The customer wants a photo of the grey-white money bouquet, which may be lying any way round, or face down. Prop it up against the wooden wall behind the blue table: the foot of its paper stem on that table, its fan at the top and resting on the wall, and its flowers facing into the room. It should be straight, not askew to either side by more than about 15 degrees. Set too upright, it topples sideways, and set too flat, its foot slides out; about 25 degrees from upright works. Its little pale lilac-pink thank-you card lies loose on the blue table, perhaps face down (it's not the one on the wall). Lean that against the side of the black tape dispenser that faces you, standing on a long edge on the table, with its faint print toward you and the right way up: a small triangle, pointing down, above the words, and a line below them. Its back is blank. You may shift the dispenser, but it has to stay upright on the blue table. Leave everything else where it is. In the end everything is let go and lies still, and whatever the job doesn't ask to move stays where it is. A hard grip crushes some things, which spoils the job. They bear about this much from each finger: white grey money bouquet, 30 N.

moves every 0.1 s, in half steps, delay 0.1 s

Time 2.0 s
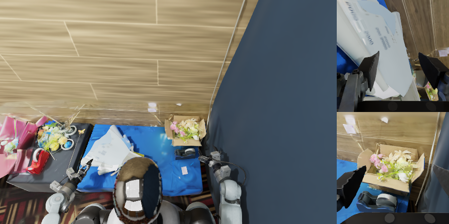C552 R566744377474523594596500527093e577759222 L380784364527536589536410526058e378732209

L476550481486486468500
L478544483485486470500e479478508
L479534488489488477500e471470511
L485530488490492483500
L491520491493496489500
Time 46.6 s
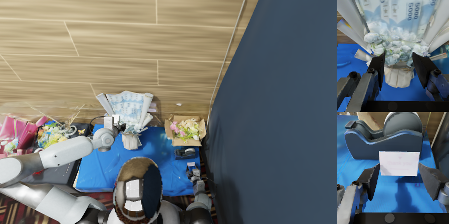C552 R552807370490539591599502510056e538766215 L433731408504569572600499496040e362654299

R498510520
R495516530e548512518
R494518532e564510518
R491518527
R489516523500500500500
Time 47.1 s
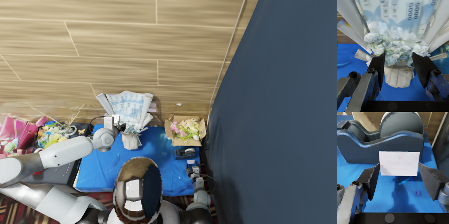C552 R552810377490539592599501510056e546768219 L433731408504569572600499496040e362654299

R494512519e547502513
R494510515e563496509
R493510511
R491510511
R494508513500498498500e543498513
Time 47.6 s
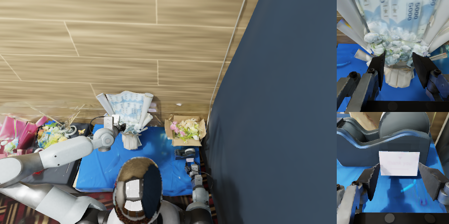C552 R552812380491539592600501509056e554769222 L433731408504569572600499496040e362654299

R497508512e553494514
R495506506
R494504501
hold
hold
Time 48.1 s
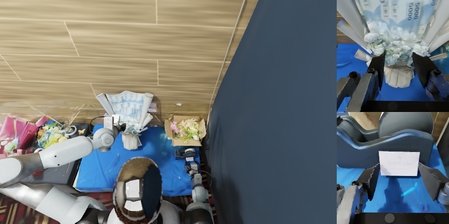C552 R552813382491539592599500510056e560768224 L433731408504569572600499496040e362654299

R496504500
R494506501
R494508501498500502500
R496508502e532494506
R496508500e536490506
R496508498
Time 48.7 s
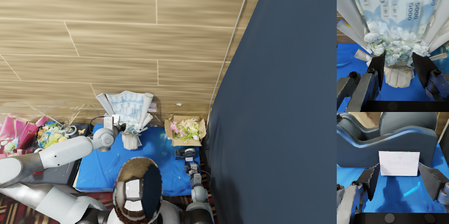C552 R551814383491539591600501510056e562768225 L433731408504569572600499496040e362654299

R496510498
R500510498
R500510498e516496504
R500512498e520494504
R500514498
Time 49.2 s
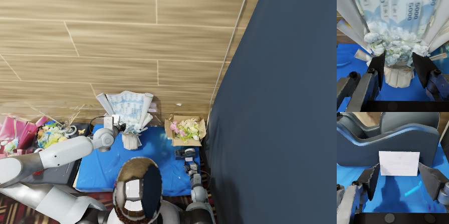C552 R551815383490539592599501510056e565767225 L433731408504569572600499496040e362654299

R500500500500500500500
R500500500
hold
hold
R500502500500500500521
R500502500500500500521
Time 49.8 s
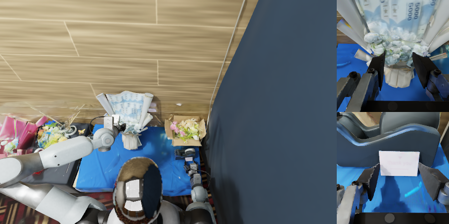C552 R551815383490538592599501510060e566767226 L433731408504569572600499496040e362654299

R500500500500500500516
R500500500500500500505
hold
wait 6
R499494490
R500490482
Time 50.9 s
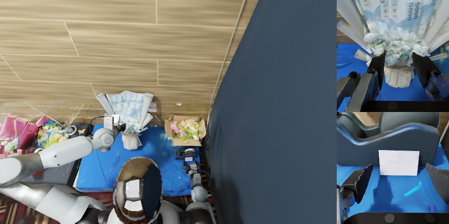C552 R551815383490539592599501510076e566766225 L433731408504569572600499496040e362654299

R504480466
R507472459
R506456444
R505444436
R506434432
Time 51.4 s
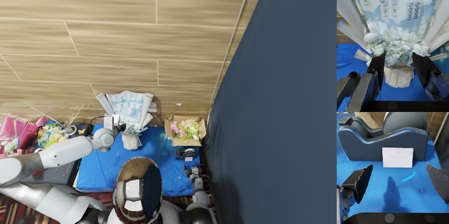C552 R552809373491539592600501510076e567759216 L433731408504569572600499496040e362654299

R506432432e512424435
R501456460e511450461
R500482486
hold
hold
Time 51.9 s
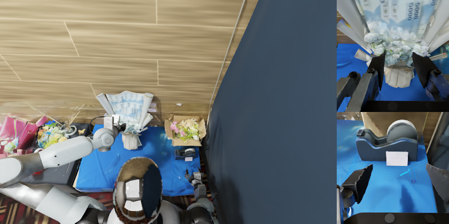C552 R552799362490539592599501510076e568748206 L433731408504569572600499496040e362654299

hold
hold
hold
hold
hold
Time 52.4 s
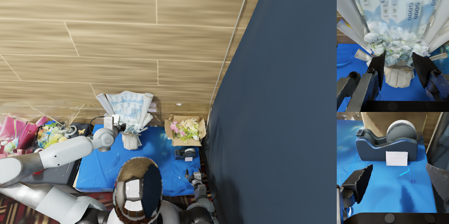C552 R553799362490539592599501510076e569748206 L433731408504569572600499496040e362654299

hold
hold
hold
hold
hold
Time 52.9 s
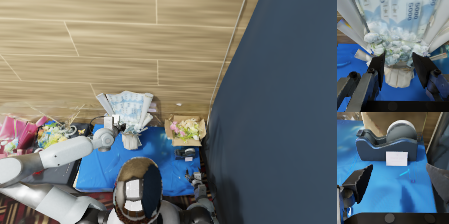C552 R553799362490539592599501510076e569748206 L433731408504569572600499496040e362654299

hold
hold
hold
hold
hold
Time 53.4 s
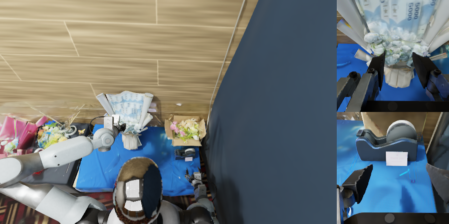C552 R553799362490539592599501510076e569748206 L433731408504569572600499496040e362654299

done
